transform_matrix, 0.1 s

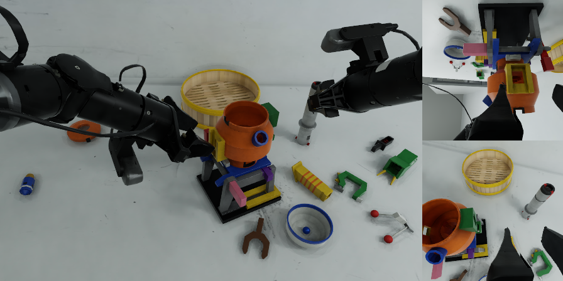R 442 -182 220, 68 25 -69, 34 -94 -1, 45. L 393 38 178, 35 -68 -64, 90 43 3, 62. Camera 14 19 515, 74 -1 -67, 0 -100 1
right matrix: 0.654 0.337 0.677 0.442 0.223 -0.941 0.254 -0.182 0.723 -0.015 -0.691 0.220; gripper: 0.045
left matrix: -0.260 0.901 0.347 0.393 0.588 0.433 -0.683 0.038 -0.766 0.026 -0.642 0.178; gripper: 0.062

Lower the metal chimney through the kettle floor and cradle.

right matrix: 0.634 0.322 0.703 0.472 0.209 -0.947 0.245 -0.198 0.745 -0.009 -0.668 0.218; gripper: 0.046
left matrix: -0.298 0.894 0.334 0.391 0.582 0.447 -0.679 0.052 -0.757 -0.008 -0.654 0.176; gripper: 0.063
